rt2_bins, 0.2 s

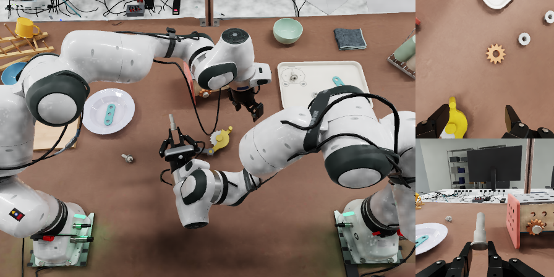R 282 131 148, 95 24 -19, 24 -97 -1, 25. L 347 -128 155, -9 -19 -98, -69 -70 20, 76. Camera -188 -2 1049, 44 2 -90, -1 -100 -2

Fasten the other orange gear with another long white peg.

0 128 128 128 128 128 128 254 127 114 117 122 114 117 40
